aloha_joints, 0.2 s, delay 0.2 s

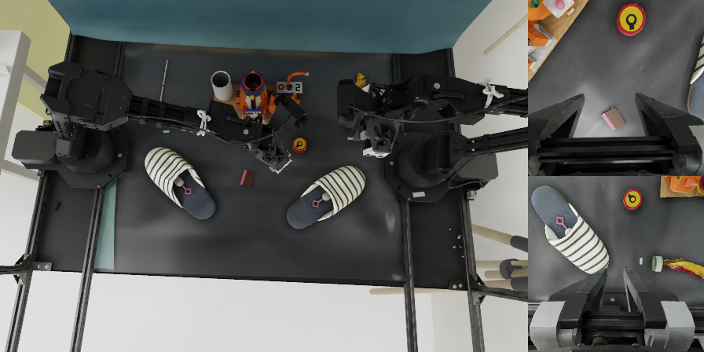R joints -5 -35 35 2 74 -6, 16 -232 222, -1 26 -97, 100 0 -1, 19. L joints -4 25 -6 13 63 -53, 7 -32 101, 18 -17 -97, -71 -70 -1, 59. Camera -269 -23 943, 23 0 -97, 4 -100 1
[-0.065, 0.432, -0.113, 0.223, 1.100, -0.928, 0.91, -0.085, -0.603, 0.615, 0.028, 1.290, -0.096, 0.29]

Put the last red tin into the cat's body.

[-0.052, 0.595, -0.356, 0.212, 1.155, -0.896, 0.93, 0.011, -0.670, 0.657, -0.015, 1.326, 0.012, 0.31]
